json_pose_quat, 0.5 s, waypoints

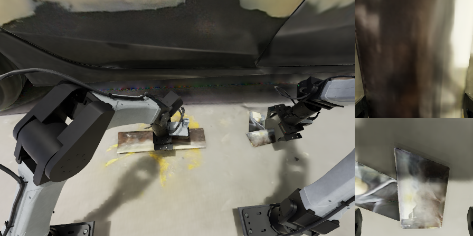R 308 -455 69, 3 3 -100, -99 -15 -3, 98. L 306 -2 32, 0 -14 -99, -100 0 0, 88. Camera 57 2 670, 47 -8 -88, -8 -100 5
{"right": {"position": [0.308, -0.455, 0.069], "rotation": [0.020, -0.757, 0.653, -0.001], "gripper": 0.098}, "left": {"position": [0.306, -0.002, 0.032], "rotation": [0.048, 0.707, -0.704, 0.049], "gripper": 0.088}}

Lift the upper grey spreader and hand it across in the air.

{"right": {"position": [0.305, -0.453, 0.054], "rotation": [0.017, -0.752, 0.658, 0.015]}, "left": {"position": [0.305, -0.004, 0.027], "rotation": [0.061, 0.703, -0.706, 0.053], "gripper": 0.084}}
